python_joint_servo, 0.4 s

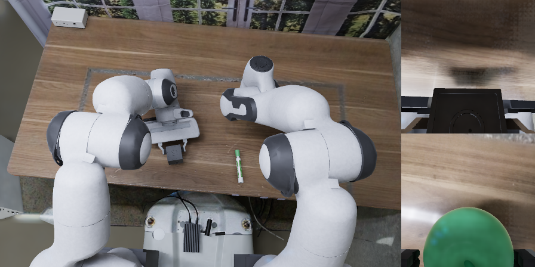R joints 5 35 3 -114 -3 148 47, 594 -165 58, -2 0 -100, 14 -99 -1, 78. L joints -6 46 -5 -103 -17 90 32, 409 98 50, -86 -18 -48, 20 -98 2, 52. Camera 61 -1 1163, 35 1 -94, 4 -100 1
right.servo_j([0.092, 0.616, 0.050, -1.995, -0.049, 2.592, 0.817])
right.gripper.move(0.078)
left.servo_j([-0.105, 0.795, -0.096, -1.804, -0.296, 1.574, 0.556])
left.gripper.move(0.052)

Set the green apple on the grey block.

right.servo_j([0.095, 0.637, 0.045, -1.984, -0.055, 2.620, 0.821])
left.servo_j([-0.042, 0.761, -0.086, -1.782, -0.651, 1.638, 0.329])
left.gripper.move(0.048)
